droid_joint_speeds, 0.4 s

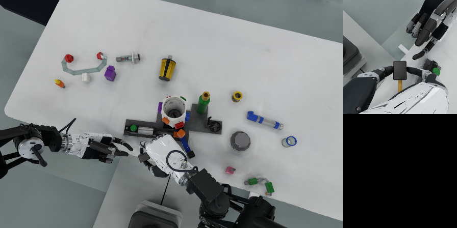R joints 57 -14 -12 90 -89 -22 -12, 267 91 77, -24 58 -78, 70 66 28, 20, tips -1 107 196, -2 160 204, -11 117 143, -31 122 144, -48 129 144. L joints -16 50 -36 -99 3 -5 28, 268 138 81, 19 -98 2, 40 6 -92, 43, tips 26 96 198, 28 167 208, 31 119 145, 50 121 142, 66 128 140. Camera 241 -21 760, 25 12 -96, 36 -93 -2

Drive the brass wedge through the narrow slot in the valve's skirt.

[-0.14, 0.13, 0.17, 0.04, 0.33, -0.05, -0.43, 1.00, 0.000, 0.000, 0.000, 0.000, 0.000, 0.000, 0.000, 0.000, 0.000, 0.000, 0.000, 0.000, 0.000, 0.000, 0.000, 0.05, 0.43, -0.14, -0.03, -0.26, -0.34, 0.06, 0.49, 0.000, 0.000, 0.000, 0.000, 0.000, 0.000, 0.000, 0.000, 0.000, 0.000, 0.000, 0.000, 0.000, 0.000, 0.000]
